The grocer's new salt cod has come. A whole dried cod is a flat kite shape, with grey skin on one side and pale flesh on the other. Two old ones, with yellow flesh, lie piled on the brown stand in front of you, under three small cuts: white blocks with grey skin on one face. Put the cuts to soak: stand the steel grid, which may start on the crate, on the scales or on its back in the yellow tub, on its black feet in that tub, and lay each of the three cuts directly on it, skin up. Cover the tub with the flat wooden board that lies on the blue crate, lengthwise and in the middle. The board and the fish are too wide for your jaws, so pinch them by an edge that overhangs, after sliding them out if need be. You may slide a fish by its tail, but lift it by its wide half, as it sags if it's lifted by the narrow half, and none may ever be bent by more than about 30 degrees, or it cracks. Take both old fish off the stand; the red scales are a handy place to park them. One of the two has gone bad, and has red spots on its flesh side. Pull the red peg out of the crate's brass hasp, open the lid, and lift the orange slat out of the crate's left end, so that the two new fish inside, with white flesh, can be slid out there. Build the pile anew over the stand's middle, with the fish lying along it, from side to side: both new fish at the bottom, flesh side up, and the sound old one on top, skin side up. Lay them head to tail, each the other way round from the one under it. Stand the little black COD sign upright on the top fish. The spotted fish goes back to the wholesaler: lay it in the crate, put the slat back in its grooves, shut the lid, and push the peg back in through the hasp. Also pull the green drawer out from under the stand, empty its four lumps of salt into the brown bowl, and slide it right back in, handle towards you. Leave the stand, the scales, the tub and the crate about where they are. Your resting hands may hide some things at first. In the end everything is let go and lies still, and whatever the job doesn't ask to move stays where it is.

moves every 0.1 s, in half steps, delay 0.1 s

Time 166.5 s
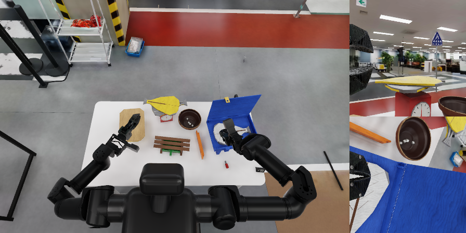C560 R582794393489576564590480539000e624714282 L452785416550500586500600500025e379763286

R580484511490488490500
R549486509495494495500
R552488506493494493500
R562490502488488490500
R579486509487488488500
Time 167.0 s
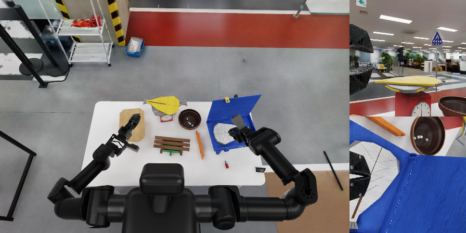C560 R598792394489582556584477550000e624714283 L452785416550500586500600500025e379763286

R550488506493492493500
R554494506492492491500
R564496502490486490500
R580494504489484486500
R547498503492492491500e495470515
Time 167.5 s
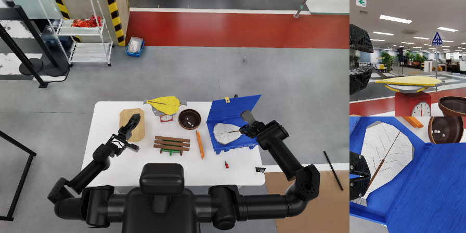C560 R613790395490587547575475562000e623707286 L452785416550500586500600500025e379763286

R550504506495486487500e494468520
R561512510494474481500
R552512504495486485500
R540516506497484484500
R539522513500474482500
